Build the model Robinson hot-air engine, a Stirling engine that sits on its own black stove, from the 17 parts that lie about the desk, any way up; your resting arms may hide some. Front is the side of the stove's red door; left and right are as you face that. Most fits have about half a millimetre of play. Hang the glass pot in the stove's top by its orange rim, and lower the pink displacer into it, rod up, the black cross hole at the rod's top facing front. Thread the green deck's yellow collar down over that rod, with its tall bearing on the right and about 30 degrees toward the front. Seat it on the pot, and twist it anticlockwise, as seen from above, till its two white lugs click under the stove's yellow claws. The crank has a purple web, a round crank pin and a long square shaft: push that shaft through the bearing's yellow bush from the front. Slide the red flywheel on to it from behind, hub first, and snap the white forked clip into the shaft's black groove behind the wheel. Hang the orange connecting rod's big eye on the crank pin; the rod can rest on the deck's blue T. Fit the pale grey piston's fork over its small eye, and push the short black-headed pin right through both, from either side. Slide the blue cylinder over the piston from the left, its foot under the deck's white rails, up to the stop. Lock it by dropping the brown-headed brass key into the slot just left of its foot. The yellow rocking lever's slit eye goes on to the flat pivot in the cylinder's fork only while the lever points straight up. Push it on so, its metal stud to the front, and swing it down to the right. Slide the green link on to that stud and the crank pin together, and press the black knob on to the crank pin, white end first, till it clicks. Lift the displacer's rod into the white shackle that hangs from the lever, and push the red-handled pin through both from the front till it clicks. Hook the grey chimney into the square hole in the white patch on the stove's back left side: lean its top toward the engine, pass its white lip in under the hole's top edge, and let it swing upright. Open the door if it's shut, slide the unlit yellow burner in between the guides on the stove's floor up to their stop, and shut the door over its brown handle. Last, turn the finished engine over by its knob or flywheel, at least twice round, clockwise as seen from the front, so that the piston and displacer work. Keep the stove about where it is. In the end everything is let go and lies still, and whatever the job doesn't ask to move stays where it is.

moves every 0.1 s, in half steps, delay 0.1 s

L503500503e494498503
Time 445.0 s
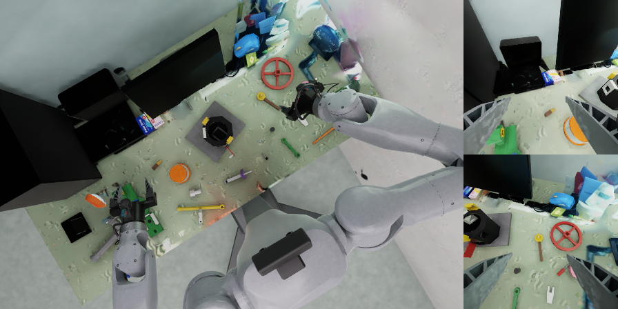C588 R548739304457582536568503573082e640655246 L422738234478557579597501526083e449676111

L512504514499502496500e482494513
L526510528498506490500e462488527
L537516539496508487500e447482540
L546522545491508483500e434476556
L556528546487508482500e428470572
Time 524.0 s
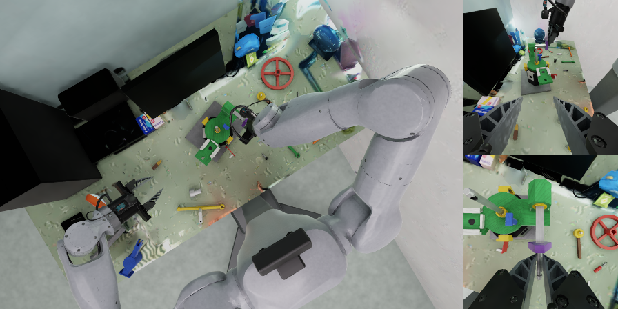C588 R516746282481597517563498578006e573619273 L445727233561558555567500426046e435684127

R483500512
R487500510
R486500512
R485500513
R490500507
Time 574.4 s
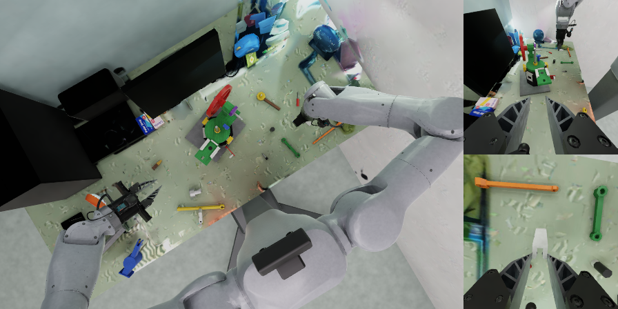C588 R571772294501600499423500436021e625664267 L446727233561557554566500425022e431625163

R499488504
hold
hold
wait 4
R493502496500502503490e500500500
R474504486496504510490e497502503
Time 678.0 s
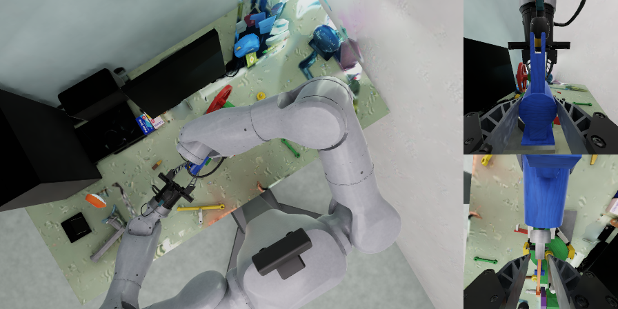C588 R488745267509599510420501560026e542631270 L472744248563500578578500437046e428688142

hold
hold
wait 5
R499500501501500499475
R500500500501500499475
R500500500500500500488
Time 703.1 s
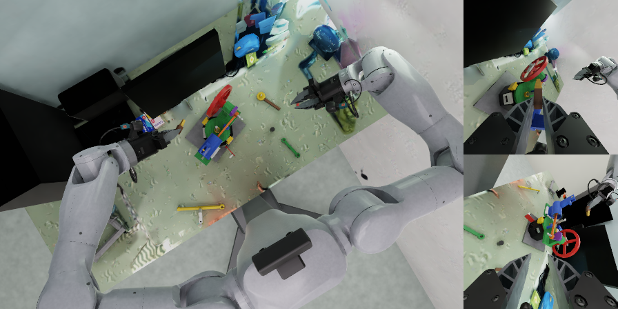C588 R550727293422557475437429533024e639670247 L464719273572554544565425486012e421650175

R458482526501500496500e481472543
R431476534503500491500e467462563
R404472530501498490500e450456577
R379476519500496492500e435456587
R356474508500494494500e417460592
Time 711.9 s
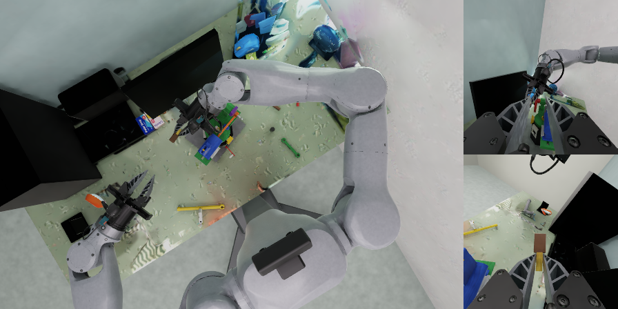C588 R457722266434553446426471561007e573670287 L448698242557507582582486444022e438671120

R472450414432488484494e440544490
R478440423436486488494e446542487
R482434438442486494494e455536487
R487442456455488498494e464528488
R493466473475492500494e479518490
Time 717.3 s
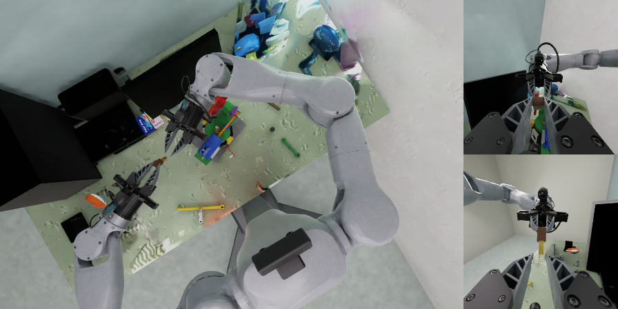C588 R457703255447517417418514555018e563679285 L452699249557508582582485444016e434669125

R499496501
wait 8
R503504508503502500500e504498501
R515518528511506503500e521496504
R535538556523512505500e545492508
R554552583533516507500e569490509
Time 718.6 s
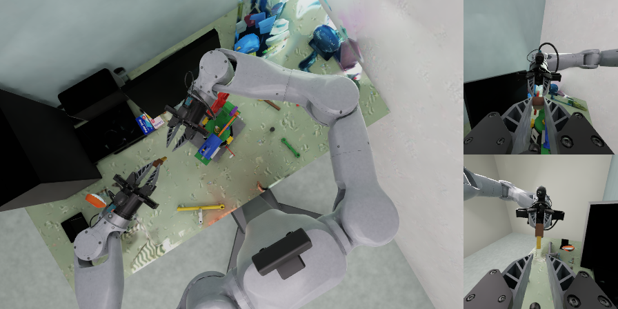C588 R460707260443522421420506559018e569678285 L452699249557508582582485445016e434669125

R575560604541520509500e589486506
R595560617545520511500e609482500
R621558623551520511500e621478490
R638550620553520512500e634476477
R654542605553516512500e637476463
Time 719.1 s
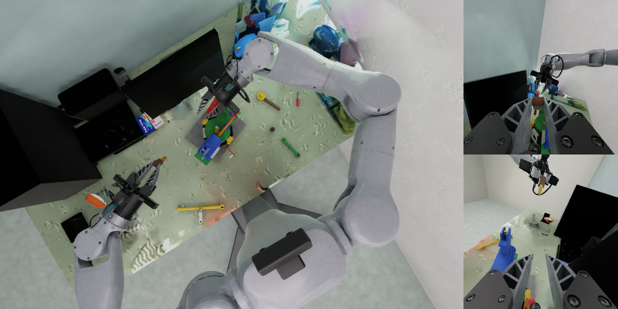C588 R484721288429545446431469565018e593673283 L452699249557508582582485445016e434669125

R664534587551512511500e635474447
R669522561547508509500e629474433
R666514536540504508500e620476422
R657510513535500507500e606480414
R644508492531498505500e593482409
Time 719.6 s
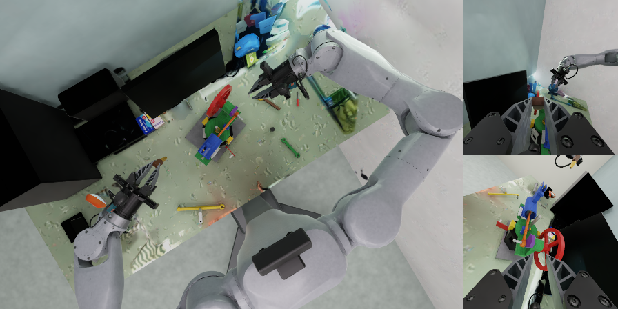C588 R524727301423555469437438547018e623668268 L452699249557508582582485445016e434669125

R628504477526496505500e578484411
R610506467518496504500e561486417
R586504466511498503500e547490429
R562504468507498501500e532494444
R535500481e519498466
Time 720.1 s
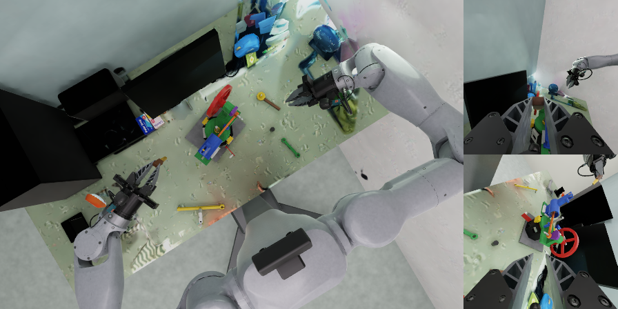C588 R548728294422557474437429533018e637665251 L452699249557508582582485445016e434669125

R513498493e508498486
hold
hold
R501504499
hold
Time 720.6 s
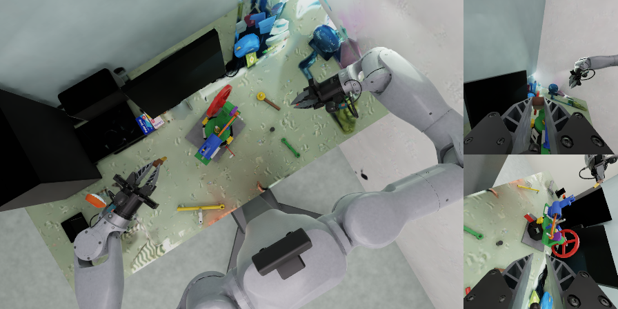C588 R550728293422557475438429532018e639664248 L452699249557508582582485445016e433669125

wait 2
L509514506494500503490e496496504
L529554517479504510490e483488523
L560604525461508520490e467480549
L580640524451512530490e456478571
L591656510451518539490e453486588
L590650499458520543490e459496594
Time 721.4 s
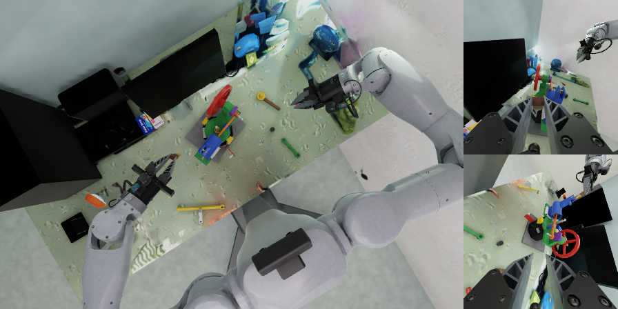C588 R550728293422557475438429533018e639664248 L463727254553548570583487446016e426666137

L580624492470520543490e467504591
L568590488482518536490e478510574
L548552491490512521490e488510547
L525520494496506507490e496506521
L510504498
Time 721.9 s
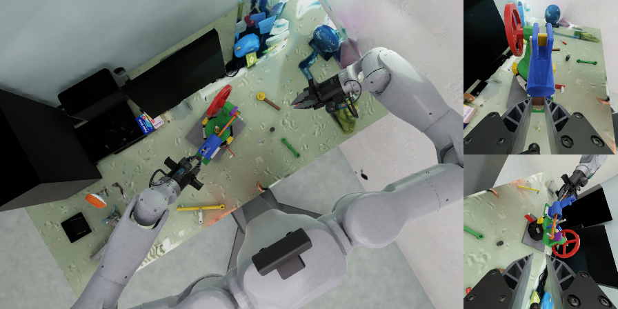C588 R550728293422557475438429533018e639664248 L476746253544571556579500438016e421666152

L504502499
L503502497
L503500497
L503500497
L503500497
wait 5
L504506504
L506510508
L506510508
L503510506
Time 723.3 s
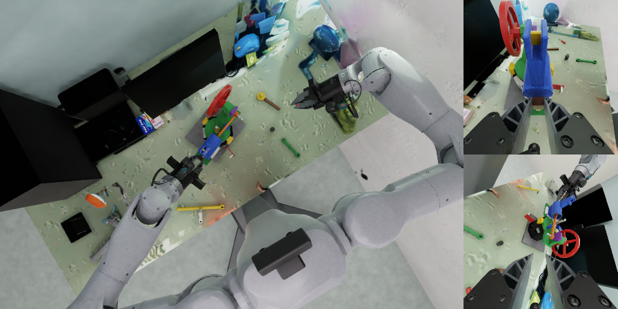C588 R550728293422557475438429533018e639664248 L477747254544571555578500438016e420667154

L501512501
L500510500
L500512500
L500512500
L500510500
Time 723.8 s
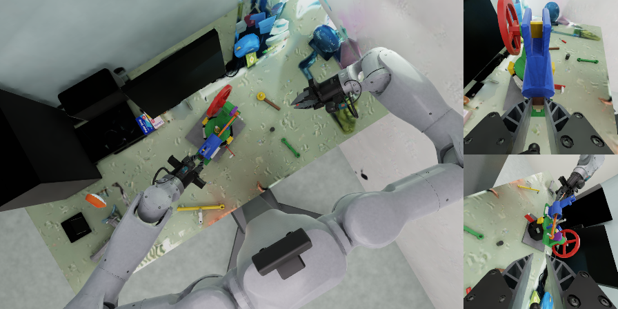C588 R550728293422557475438429533018e639664248 L477750254544571555578500438016e420667156

L500506500
hold
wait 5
L500506500
L500512500
L500510500
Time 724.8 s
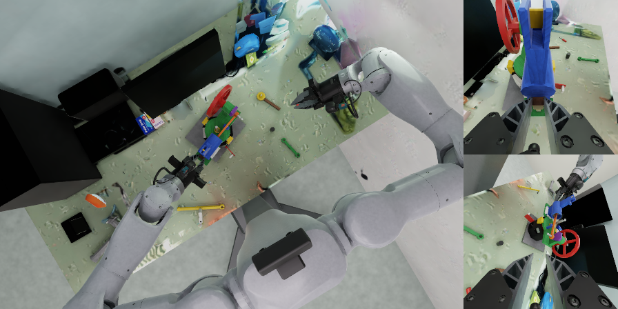C588 R550728293422557475438429533018e639664248 L477752254544571556578500438016e420668157

L500508500
L500510500
L501510499
L501510499
L500510500
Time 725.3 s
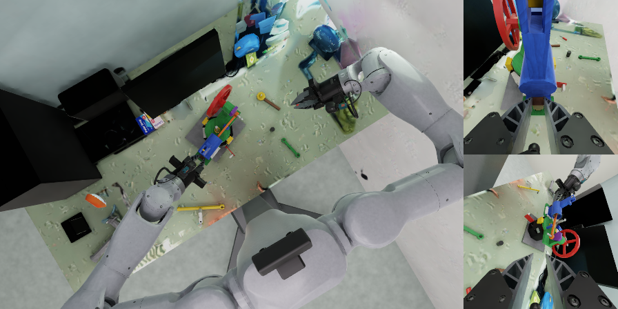C588 R550728293422557475438429533018e639664248 L477754254544571556578500438016e420669158

L500510500
L500506500
hold
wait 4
L500500500500500500514
L500500500500500500508
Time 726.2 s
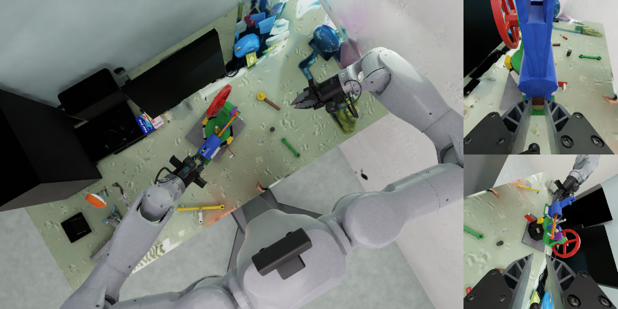C588 R550728293422557475438429533018e639664248 L477755254544571555578500438017e420669158

L500500500500500500505
hold
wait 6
L489484489e504494476
L473458468e510484435
L468448467e516484426
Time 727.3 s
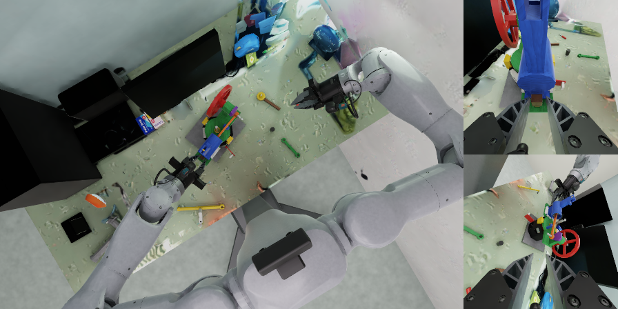C588 R550728293422557475438429533018e639664248 L475752251545571554578499437023e420668155

L480468486e511492457
L493488499
hold
hold
hold
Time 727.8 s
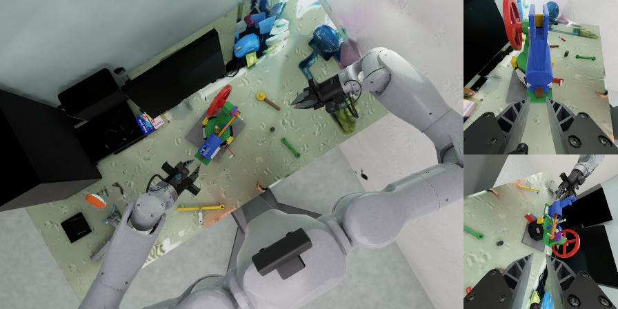C588 R550728293422557475438429533018e639664248 L473748249544571555578500438023e422667147

L497500497500496497500e501500496
L490504493497488494500e505500486
L479508488493476487500e508498474
L467512479490464482500e514498463
L454518472488452478500e519498452
L447522463485442472500e525498443
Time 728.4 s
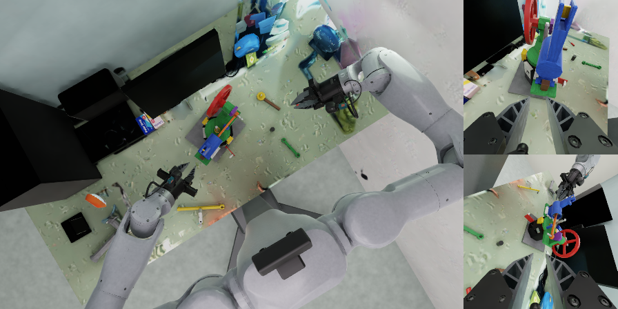C588 R550728293422557475438429533018e639664248 L466750246538569562591486461023e425667140

L443532450481434468500e530500437
L441540443480428466500e536502434
L447548432478426462500e543510433
L456546427480424461500e548516433
L468554418475422459500e553516434
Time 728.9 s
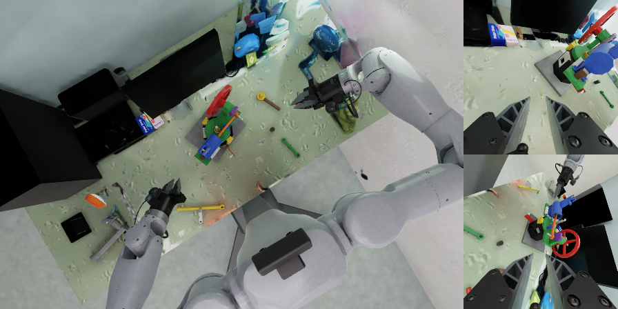C588 R550728293422557475438429533018e639664248 L452760231517572567584454528023e434668125

L490560412472426457500e554520441
L510556415474432455500e554522447
L530552420477436455500e554522453
L543546430477444458500e552522461
L553538443480454461500e546522470
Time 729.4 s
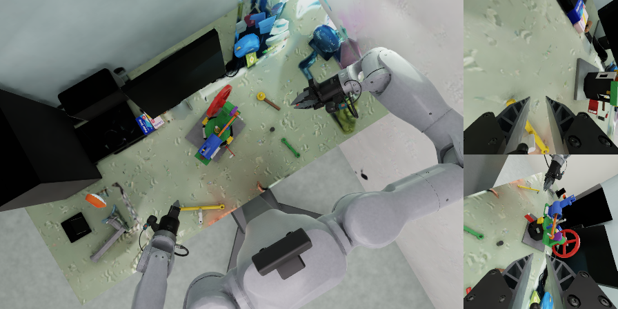C588 R550728293422557475438429533018e639664248 L455775209511583555529444578023e447673112

L552528458485464466500e539518477
L545520471488474475500e529514484
L527510484493486485500e517510491
L511502497498494493500e507504496
hold
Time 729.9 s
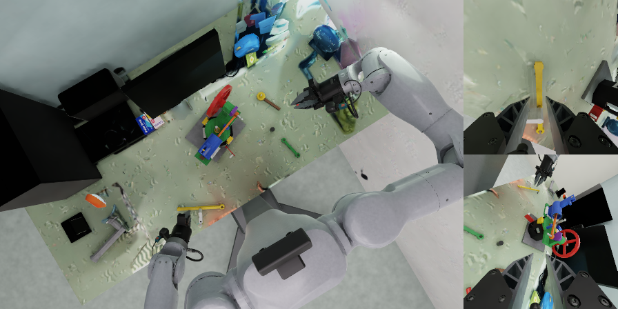C588 R550728293422557475438429533018e639664248 L464779202516585551502448586023e453676108

hold
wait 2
L501508504e500510503
L507526515e497534509
L512540525e495550517
L510534524e495544517
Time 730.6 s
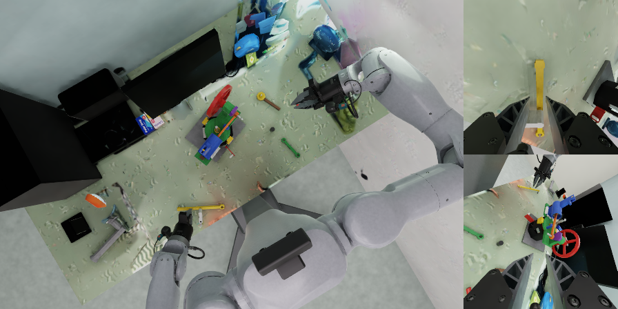C588 R550728293422557475438429533018e639664248 L466784205516585551501449586023e453680109

L503516514e497522509
L500504506
hold
hold
hold
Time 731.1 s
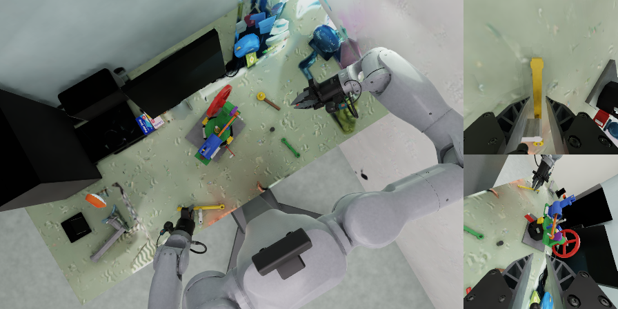C588 R550728293422557475438429533018e639664248 L466785207516584551501448586023e453684110

L499500499500498500477
L499500499500498500477
L501500499500500500490
L501500499500500500490
L501500499500500500490
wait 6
L499482501e503490494
L499448501e510470484
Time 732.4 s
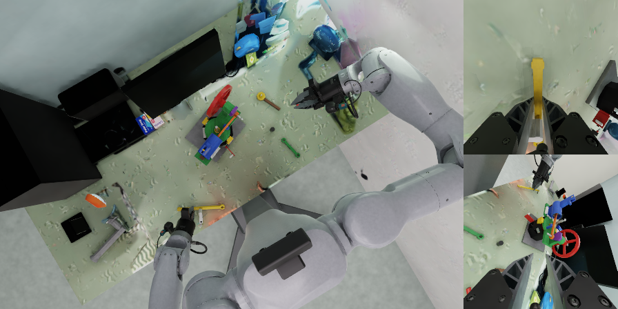C588 R550728293422557475438429533018e639664248 L466784206516585551501448586011e454683110

L501438501e511464483
L501466499e506480491
L501492499
hold
hold
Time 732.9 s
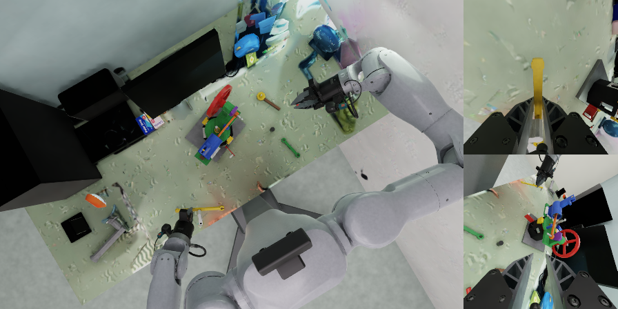C588 R550728293422557475438429533018e639664248 L466777206516585551501448586011e454679108

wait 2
L494494509503504503490e496498501
L475478531514508511490e487494507
L451454562529516522490e478488512
L443432581537524531490e469484517
L451410594543530533490e462482522
L469392601549538533490e458478526
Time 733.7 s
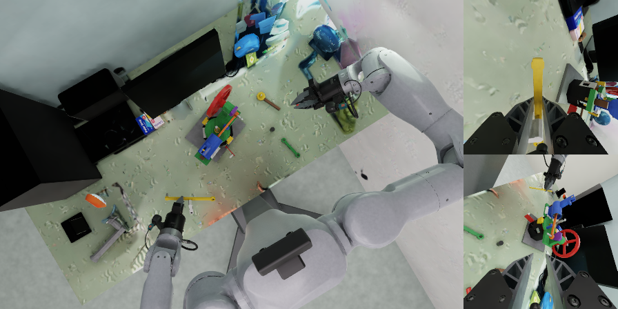C588 R550728293422557475438429533018e639664248 L456763223510570570526430567011e449676111

L493382599551546533490e458478529
L514382583549548530490e459480530
L532392565543546525490e464480529
L540410545536542521490e469484526
L537436528524534515490e476488522
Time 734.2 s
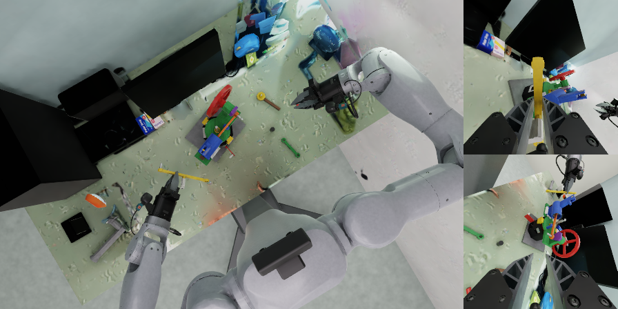C588 R550728293422557475438429533018e639664248 L461733243530540587562423515011e440672117

L523464514513520510490e486494514
L509488506504508504490e494498506
hold
hold
hold
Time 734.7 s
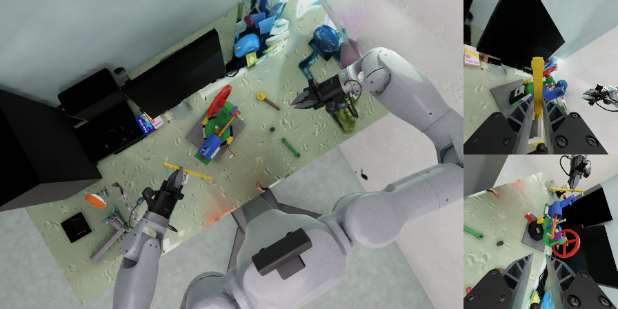C588 R550728293422557475438429533018e639664248 L464728245536537586566425505011e437670120

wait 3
L501494504503504503490e494498506
L509478517509516508490e479490522
L520456531517534514490e460480547
L542436540523550519490e446474573
L562422546527560521490e441472593
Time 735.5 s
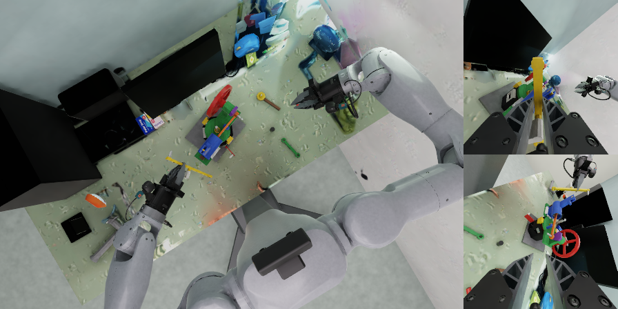C588 R550728293422557475438429533018e639664248 L469720250552531580570432481011e431668130

L587410543531570516490e444476610
L604406534531574514490e451482622
L611402521533572509490e464488624
L609404508531568505490e475494618
L596420496525560502490e486500603
